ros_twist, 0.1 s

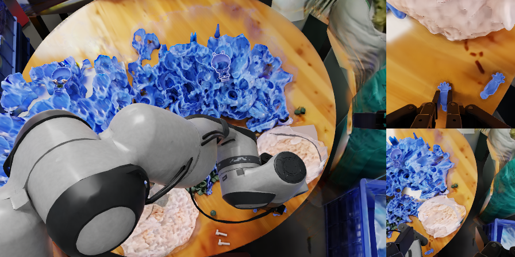R 353 -360 410, 48 2 -88, 0 -100 -2, 88. L 276 -182 14, 0 0 -100, -52 -85 -1, 13. Camera 73 18 965, 44 -2 -90, -4 -100 0

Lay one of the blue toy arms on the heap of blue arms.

right_twist: {linear: {x: 0.000, y: 0.000, z: 0.000}, angular: {x: 0.00, y: 0.00, z: 0.00}}
right_gripper: {position: 0.088}
left_twist: {linear: {x: 0.119, y: 0.045, z: 0.103}, angular: {x: 0.00, y: 0.01, z: -0.18}}
left_gripper: {position: 0.000}
